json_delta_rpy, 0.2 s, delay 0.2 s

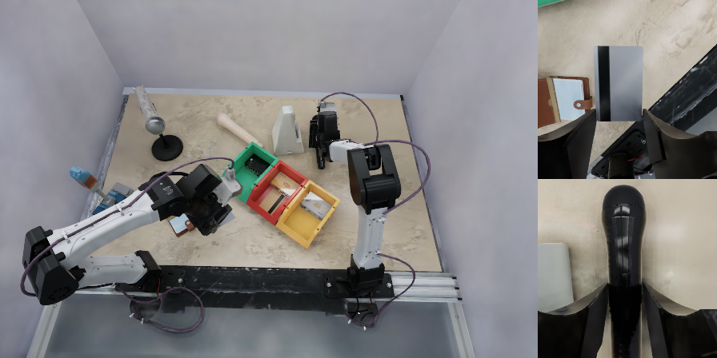R 521 -220 21, 78 1 -62, 2 -100 1, 41. L 146 131 126, 23 -31 -92, -76 -65 3, 53. Camera -164 -41 950, 48 1 -88, 2 -100 1

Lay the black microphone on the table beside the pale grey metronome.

{"right": {"position": {"x": 0.0, "y": -0.5, "z": 0.0}, "grip": 0.23}, "left": {"position": {"x": -0.2, "y": 0.0, "z": 0.1}, "rotation": {"roll": 0.0, "pitch": -0.1, "yaw": -0.1}, "grip": 0.40}}
